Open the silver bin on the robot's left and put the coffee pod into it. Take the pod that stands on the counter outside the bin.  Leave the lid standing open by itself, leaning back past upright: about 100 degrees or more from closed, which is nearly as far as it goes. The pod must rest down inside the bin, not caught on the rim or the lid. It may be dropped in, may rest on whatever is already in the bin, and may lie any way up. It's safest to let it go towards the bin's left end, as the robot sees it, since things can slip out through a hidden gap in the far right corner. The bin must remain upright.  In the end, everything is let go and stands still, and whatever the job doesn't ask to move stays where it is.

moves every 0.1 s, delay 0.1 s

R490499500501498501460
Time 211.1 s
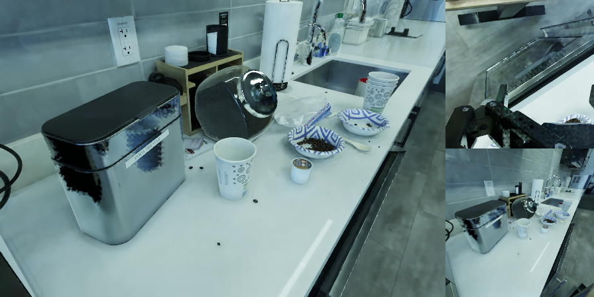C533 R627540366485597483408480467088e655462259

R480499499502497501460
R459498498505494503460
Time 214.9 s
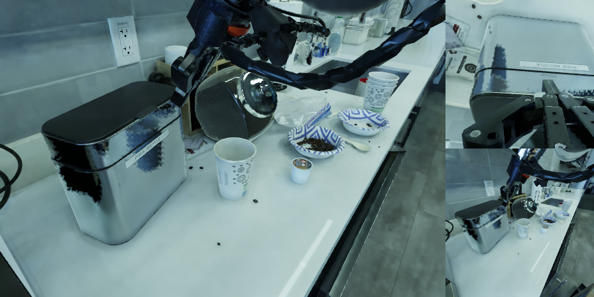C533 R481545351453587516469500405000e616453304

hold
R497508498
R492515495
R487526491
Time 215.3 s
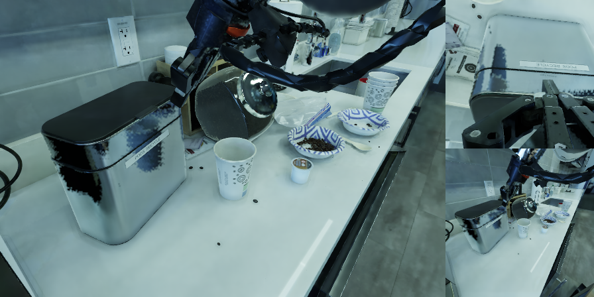C533 R480546351453587516468500405000e615453305

R482533488
R481530490
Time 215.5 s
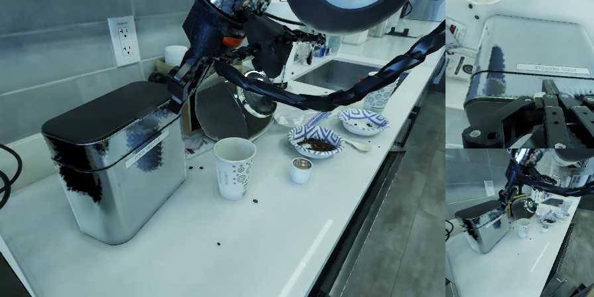C533 R479549350453587516468501405000e614454306

R480523492
R480513498
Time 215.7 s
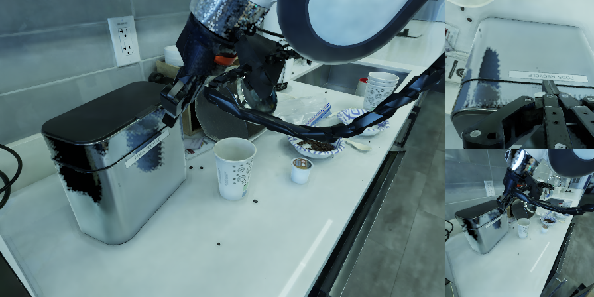C533 R477554348453587516469500405000e610455309

R480505502
R482497505
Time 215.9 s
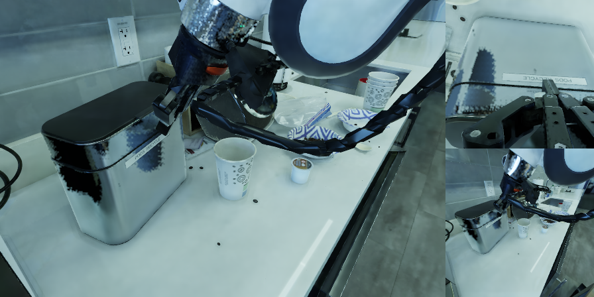C533 R473556347453587515469500405000e607457311

R485493505
R491489504
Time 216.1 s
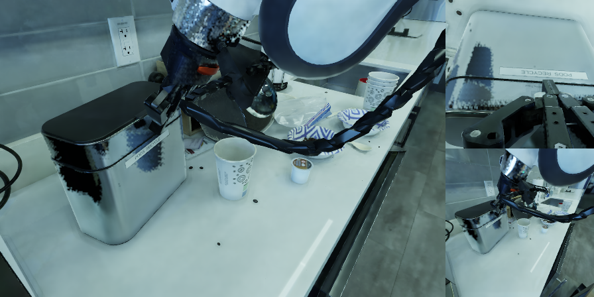C533 R471555348452586515469499405000e606457312

R497486503
R498482502
